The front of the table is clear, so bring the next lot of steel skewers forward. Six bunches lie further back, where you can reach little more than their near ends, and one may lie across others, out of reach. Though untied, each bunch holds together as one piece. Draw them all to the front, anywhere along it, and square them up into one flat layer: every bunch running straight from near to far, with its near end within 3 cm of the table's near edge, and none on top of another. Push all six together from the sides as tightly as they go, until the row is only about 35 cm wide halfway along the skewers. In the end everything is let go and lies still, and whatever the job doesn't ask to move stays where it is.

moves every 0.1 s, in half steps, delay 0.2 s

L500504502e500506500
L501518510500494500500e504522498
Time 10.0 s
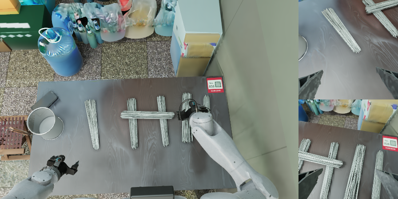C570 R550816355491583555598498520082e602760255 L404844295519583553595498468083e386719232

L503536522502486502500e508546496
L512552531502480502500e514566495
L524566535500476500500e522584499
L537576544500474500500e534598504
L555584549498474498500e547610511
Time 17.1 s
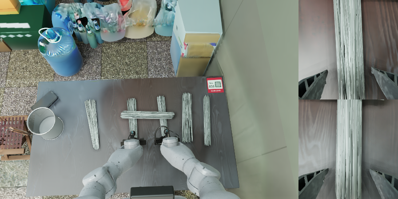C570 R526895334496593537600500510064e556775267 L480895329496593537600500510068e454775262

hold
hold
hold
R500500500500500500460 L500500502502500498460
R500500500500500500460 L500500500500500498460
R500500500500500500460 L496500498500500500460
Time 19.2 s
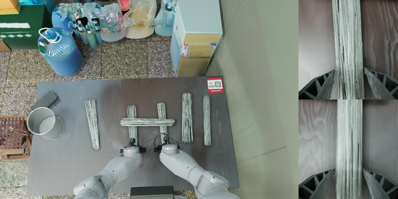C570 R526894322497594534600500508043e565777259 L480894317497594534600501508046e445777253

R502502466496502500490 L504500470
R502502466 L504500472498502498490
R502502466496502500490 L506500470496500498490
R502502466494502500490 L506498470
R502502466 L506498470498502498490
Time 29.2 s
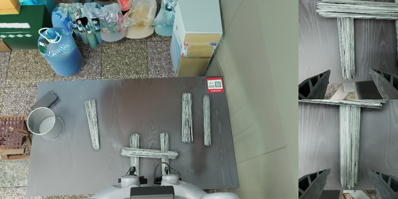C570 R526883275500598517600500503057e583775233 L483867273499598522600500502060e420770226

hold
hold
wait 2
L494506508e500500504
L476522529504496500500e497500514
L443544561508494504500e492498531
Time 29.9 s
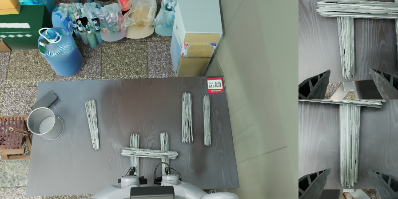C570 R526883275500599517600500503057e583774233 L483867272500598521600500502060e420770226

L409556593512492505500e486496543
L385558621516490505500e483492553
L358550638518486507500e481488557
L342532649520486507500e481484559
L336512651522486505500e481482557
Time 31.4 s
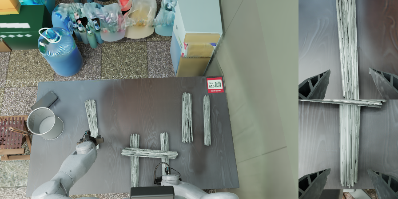C570 R526883275500599517600500503057e583774233 L422878330490587549598500521060e412764248

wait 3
R498500504502498502500e500500500
R489498519506494504500e498500504
R478496535510488505500e494504508
R465494554515482509500e491506515
R452492569519478513500e487506519
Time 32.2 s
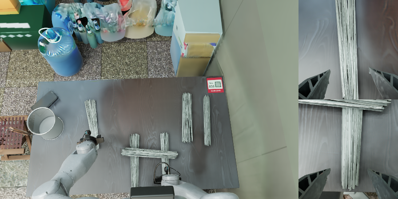C570 R525883277498598520600501506057e583775233 L422878330490587549598500521060e412764249

R444488577523472513500e483508525
R436484578523466513500e481508527
R430482574521460513500e480508531
R430480570521456511500e478508533
R431480564520452507500e478506535
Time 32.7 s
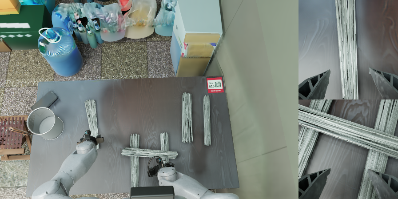C570 R511880293480592534594509533057e580776238 L422878330490587549598500521060e412764249

R435482552516450505500e476506537
R440486539512448501500e476504539
R454492531510448495500e474502542
R465496524506450492500e474502542
R477502517501452488500e474500540
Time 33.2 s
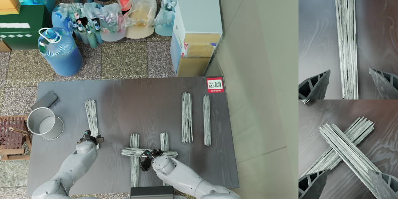C570 R495876305460586532568505573057e574777246 L422878330490587549598500521060e412764249

R491504517501456486500e474498540
R505506516499460482500e476496539
R517508513497462478500e476496537
R521506515495468478500e476496535
R525504515495474478500e480494531
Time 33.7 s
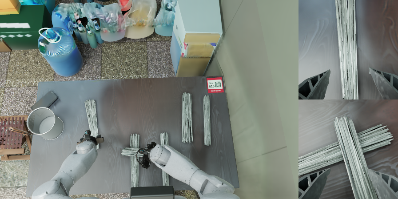C570 R494878307462592514532498595057e569777256 L422878330490587549598500521060e412764249

R529502516495478480500e481494527
R527500515495482482500e485494523
R525498515497488484500e487494519
R517496511497492488500e491496515
R508498506498496494500e494498508
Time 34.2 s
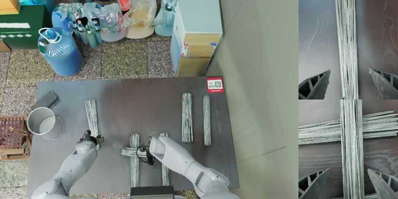C570 R501880309479598503510500599057e564776262 L422878330490587549598500521060e412764249

R502498504e498498504
hold
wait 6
Re511488525
Re521474551
R511500511504496496500e522466563
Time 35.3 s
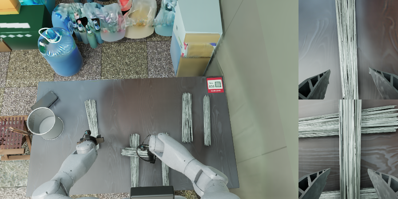C570 R503879309482598500508501600057e564775265 L422878330490587549598500521060e412764249

R511500513504496496500e516462565
R519500521508498494500e510456572
R530502532510500491500e506448576
R532502530510498491500e496442578
R531506524508500492500
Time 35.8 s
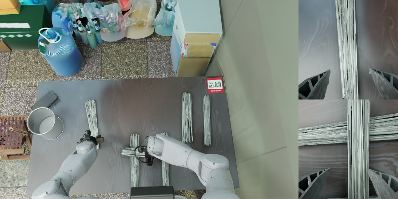C570 R499879307479598498508504600057e566769276 L422878330490587549598500521060e412764249

R527506513504502494500
R518506505e496466544
R510504499e494470540
R512502503
R506502494
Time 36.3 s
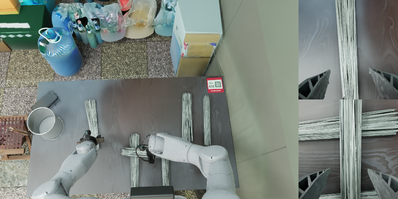C570 R502879310482598501507500600057e566764283 L422878330490587549598500521060e412764249

R506504492
R504502496
hold
hold
hold
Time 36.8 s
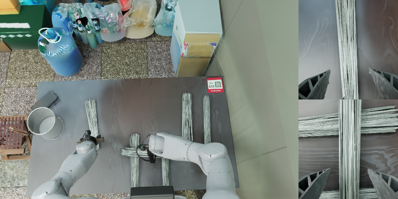C570 R503879310483599501507500600057e566762285 L422878330490587549598500521060e412764249

hold
hold
R500516500500500500511
R500532500500500500511
R504538494500500498506
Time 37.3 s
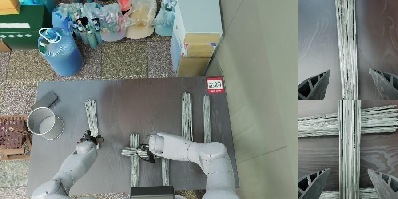C570 R503880311483598501507500600060e565762285 L422878330490587549598500521060e412764249

R502532492
R500526492
R502516494
R502514492
R502516494
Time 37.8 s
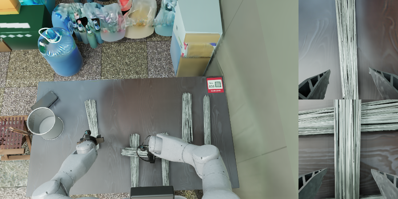C570 R503886311483598502507499600068e559765283 L422878330490587549598500521060e412764249

R502516494
R502514494
R502514494
R502516494
R502512494
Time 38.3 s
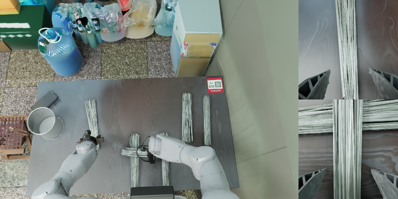C570 R503889311483598502507499600068e556766282 L422878330490587549598500521060e412764249

R502506494
R504502494
R504502494
R504502496
R504502496
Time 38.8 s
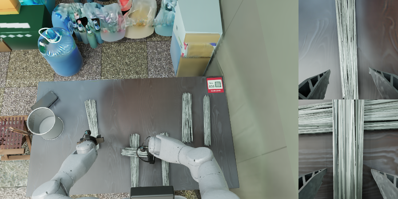C570 R503891311483598502507499600068e554767281 L422878330490587549598500521060e412764249

R504502498
hold
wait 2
R500500500500500500460
R500500500500498500460
R500500500500498500460
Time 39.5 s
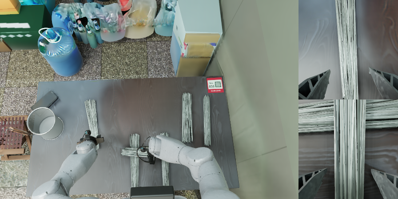C570 R503891310483599502507500600061e555767281 L422878330490587549598500521060e412764249

R500500500500500500460
R500500500500500500460
R500500500500500500460
R500484500
R500468500
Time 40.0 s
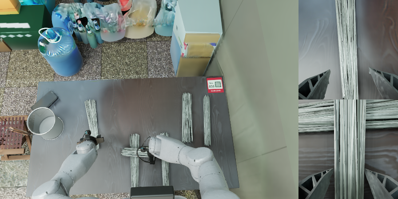C570 R503891310483599501507500600048e555767281 L422878330490587549598500521060e412764249

R496468504500516502490
R496474506502532502490
R498486496500536502490
R497496488498536504490
R498498492500536502490
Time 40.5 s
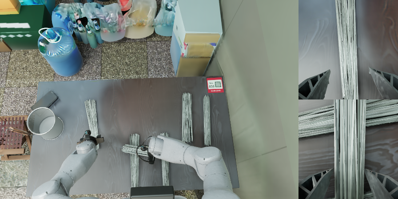C570 R504886310485599504521499598048e562766281 L422878330490587549598500521060e412764249

R497498490500536502490
R493498488500536504490
R495498488498536502490
R495498490498536502490
R494498492500538502490
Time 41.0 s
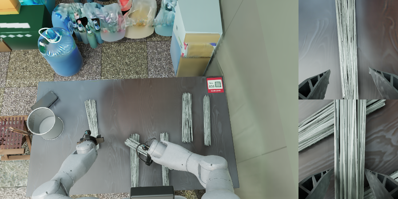C570 R505886308486599509552499586048e566771273 L422878330490587549598500521060e412764249

R495498490500538502490
R491498488498536504490
R491496490500536504490
R492496492500536502490
R489496489500536502490e491510474
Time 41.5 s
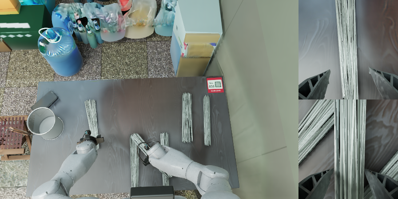C570 R506886306490599513577499564048e566775264 L422878330490587549598500521060e412764249

R489496491500538504490
R492496494500536502490
R494496494500536502490
R492496492500536502490
R494496492500538502490
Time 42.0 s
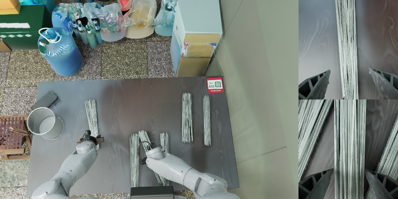C570 R506886304495599516594499535048e563778257 L422878330490587549598500521060e412764249

R492506492500538504490
R492516492500536502490
R496524494500520500490
R492522498500506502490
R494516504
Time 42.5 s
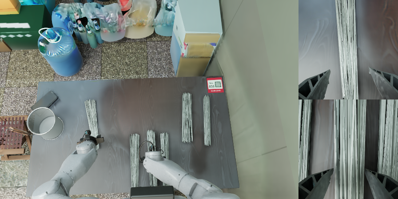C570 R506889302500599517600499505048e558779252 L422878330490587549598500521060e412764249

R495510510
R495508510
R495506510
R495506510
R495506510
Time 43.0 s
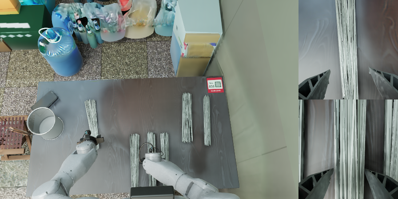C570 R506893301500599516600500503048e554779253 L422878330490587549598500521060e412764249

R494506508
R495502510
R494498508
R496496506
R498496506
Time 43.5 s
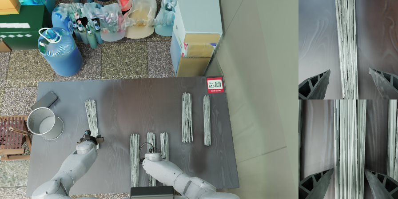C570 R506895301500599517600500503048e552779254 L422878330490587549598500521060e412764249

R498496506
R498498506
R498498504
R498498504
R498498504
R498498504
R498498504
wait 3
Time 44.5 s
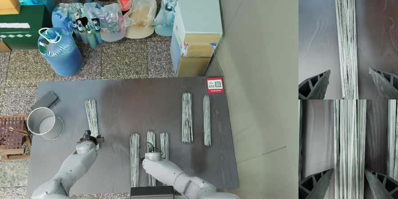C570 R506895302500599517600500503048e552779254 L422878330490587549598500521060e412764249

hold
R500500500500500500516
R500500500500500500516
R500500500500500500513
R502502496
R502502496
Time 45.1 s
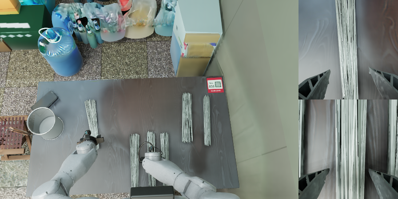C570 R505895302499598518600500503062e552779254 L422878330490587549598500521060e412764249

R502502496
R502502496
R502476496
R502452498
R500442500
R504442498
R502466498
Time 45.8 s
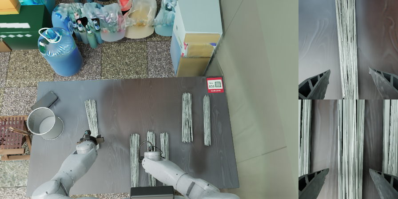C570 R505888302500598517600500503062e556779252 L422878330490587549598500521060e412764249

R502490498
R504500496
hold
R523508513e510498507
R575524552506502500500e538490526
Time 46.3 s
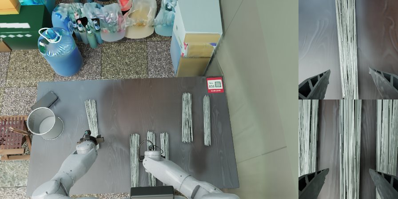C570 R505882302499598518600500503062e561779250 L422878330490587549598500521060e412764249

R650532608516506499500e571478548
R715522646524508495500e594466561
R741498659526510493500e598454561
R720476642524508495500e585454549
R652472596518504495500e556466531
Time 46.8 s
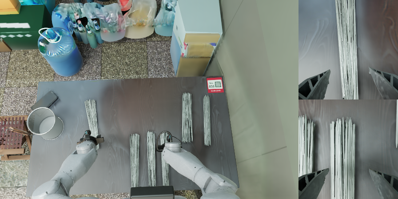C570 R534887323498596528600502499062e573776257 L422878330490587549598500521060e412764249

R572484540508502496500e525484513
R515496509
hold
hold
hold
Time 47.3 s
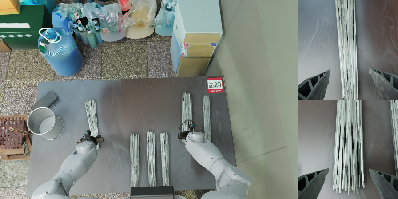C570 R559884338502593537600500496062e583770263 L422878330490587549598500521060e412764249

R498514502500500500520
R498528500500500500520
R498532500500500500511
R498528502
R498522502
R496512502
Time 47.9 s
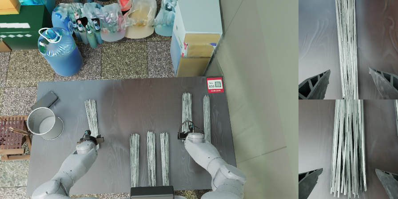C570 R559889338501593537600500496082e579771265 L422878330490587549598500521060e412764249

R498510502
R498510502
R500510500
R498510502
R498512502
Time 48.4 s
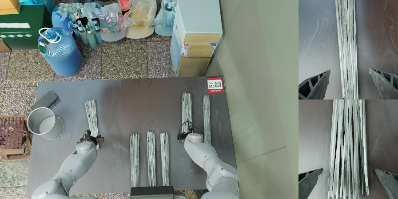C570 R559892338502593537600500496082e574772267 L422878330490587549598500521060e412764249

R498512502
R498506502
hold
hold
hold
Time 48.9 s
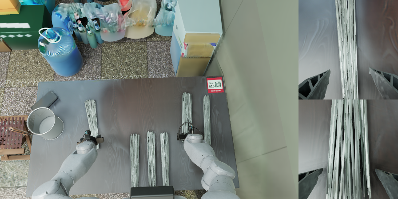C570 R559895338502593537600500496082e570772269 L422878330490587549598500521060e412764249

hold
R498500500500500500460
R498500500500500500460
R500500500500500500460
R500500500500500500460
R500500500500500500460
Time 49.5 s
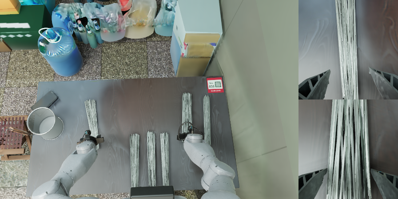C570 R559895339501593537600500496067e570772269 L422878330490587549598500521060e412764249

R500500500500500500460
R497496490
R495494480
R491496454
R490498432
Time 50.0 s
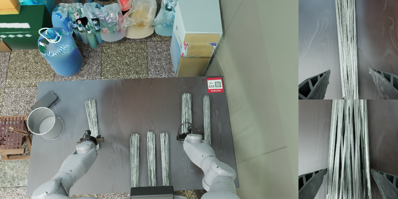C570 R558894338502593538600500497067e572772267 L422878330490587549598500521060e412764249

R490502426498498500490
R492502426
R490502426
R488502429
R488502427500498500490
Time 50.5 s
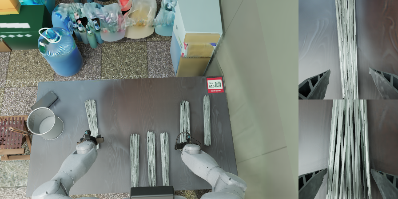C570 R555893323501593538600499497067e581773257 L422878330490587549598500521060e412764249

R488502425
R488504427
R488502427498498500490
R488502423
R488502427
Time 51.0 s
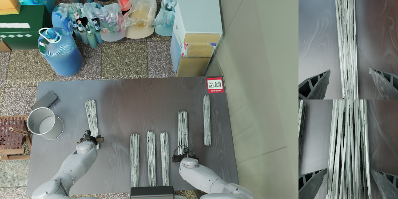C570 R551893306501592538600500498067e586773247 L422878330490587549598500521060e412764249

R488502427
R486502427498498500490
R488502431
R493502454
R496502464
